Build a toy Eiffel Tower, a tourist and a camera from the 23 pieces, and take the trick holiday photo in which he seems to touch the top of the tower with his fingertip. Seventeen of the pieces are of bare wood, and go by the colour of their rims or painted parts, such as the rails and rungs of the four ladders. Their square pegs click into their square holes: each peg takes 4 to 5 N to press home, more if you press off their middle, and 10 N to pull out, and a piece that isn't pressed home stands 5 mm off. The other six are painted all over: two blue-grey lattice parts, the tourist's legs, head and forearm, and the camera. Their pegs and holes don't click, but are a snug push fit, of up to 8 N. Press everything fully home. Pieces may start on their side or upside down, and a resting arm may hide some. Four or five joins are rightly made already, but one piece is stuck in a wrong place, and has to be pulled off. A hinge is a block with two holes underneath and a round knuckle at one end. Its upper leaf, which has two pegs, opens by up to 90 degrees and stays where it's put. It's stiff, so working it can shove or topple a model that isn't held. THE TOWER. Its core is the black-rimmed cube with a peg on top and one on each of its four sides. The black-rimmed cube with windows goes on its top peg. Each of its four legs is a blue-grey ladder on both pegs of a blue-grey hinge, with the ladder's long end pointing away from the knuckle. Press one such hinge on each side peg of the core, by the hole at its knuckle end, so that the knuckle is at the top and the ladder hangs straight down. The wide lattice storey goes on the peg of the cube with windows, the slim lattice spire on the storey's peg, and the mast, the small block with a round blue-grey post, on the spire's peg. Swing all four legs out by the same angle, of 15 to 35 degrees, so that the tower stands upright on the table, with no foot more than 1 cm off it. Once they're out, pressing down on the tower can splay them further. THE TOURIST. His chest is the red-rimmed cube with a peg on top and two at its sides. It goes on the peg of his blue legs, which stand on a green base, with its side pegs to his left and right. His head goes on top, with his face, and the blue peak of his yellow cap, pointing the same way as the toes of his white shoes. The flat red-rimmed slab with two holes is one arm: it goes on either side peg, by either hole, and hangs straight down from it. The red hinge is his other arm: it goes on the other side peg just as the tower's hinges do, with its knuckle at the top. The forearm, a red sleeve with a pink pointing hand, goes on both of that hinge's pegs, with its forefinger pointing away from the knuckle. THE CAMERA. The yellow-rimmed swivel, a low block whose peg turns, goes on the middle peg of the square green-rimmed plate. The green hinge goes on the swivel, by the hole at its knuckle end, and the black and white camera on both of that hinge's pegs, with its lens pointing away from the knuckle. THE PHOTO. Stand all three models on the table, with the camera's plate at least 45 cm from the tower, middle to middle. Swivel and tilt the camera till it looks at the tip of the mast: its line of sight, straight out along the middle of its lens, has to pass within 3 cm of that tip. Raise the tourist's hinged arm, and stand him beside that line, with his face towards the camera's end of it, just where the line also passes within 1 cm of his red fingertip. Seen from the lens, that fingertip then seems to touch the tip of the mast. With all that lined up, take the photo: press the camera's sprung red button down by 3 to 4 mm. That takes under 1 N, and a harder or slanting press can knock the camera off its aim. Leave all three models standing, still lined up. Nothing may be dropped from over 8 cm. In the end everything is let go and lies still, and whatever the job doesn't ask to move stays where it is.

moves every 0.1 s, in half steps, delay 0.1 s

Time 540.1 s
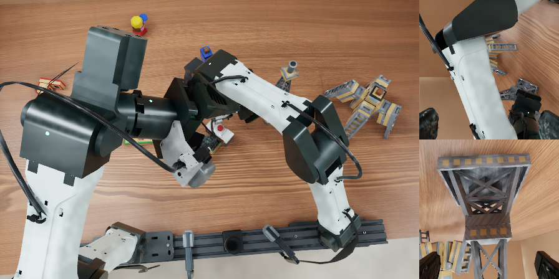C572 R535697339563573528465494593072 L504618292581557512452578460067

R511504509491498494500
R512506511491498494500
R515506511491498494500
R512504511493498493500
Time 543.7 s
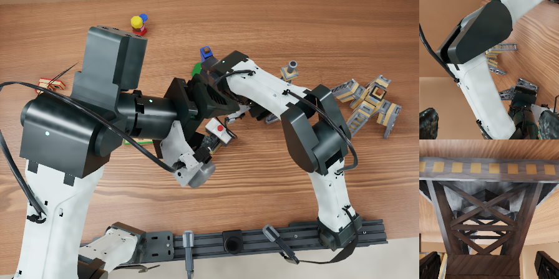C572 R544707344566571525464501593072 L504618292581557512452578460067

R513490498
R508488497
R503488493502500503500
R500488493
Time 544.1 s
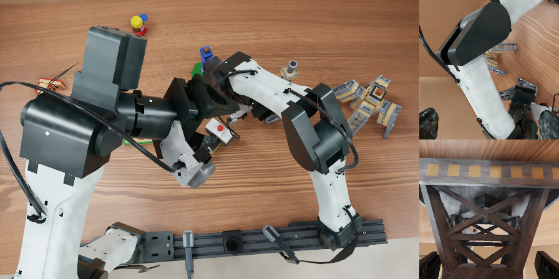C572 R545708344566571525464501593072 L504618292581557512452578460067

R501486494
R499488496
R499488496
R499488496
R499488496
R499488496
R501488494
R501488494
R499492496
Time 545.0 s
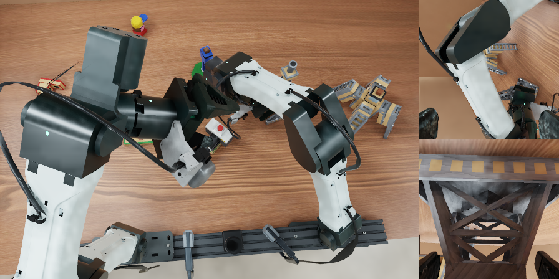C572 R546707344566571525464500593072 L504618292581557512452578460067

R499496496
R499498496
hold
hold
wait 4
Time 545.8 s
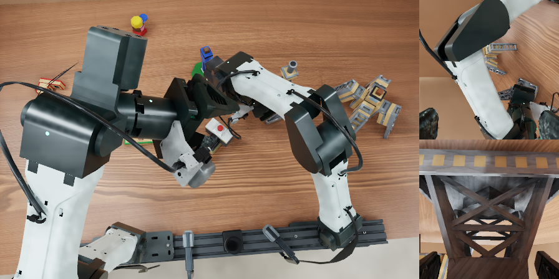C572 R546706344566571525464500593072 L504618292581557512452578460067

hold
hold
hold
hold
R500502500498500501460
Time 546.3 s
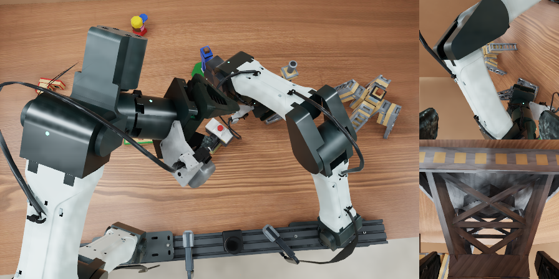C572 R546706344566571525464500593072 L504618292581557512452578460067

R500500500498500501460
R500500500500500500479
R498500501500500500484
R500500500500500500484
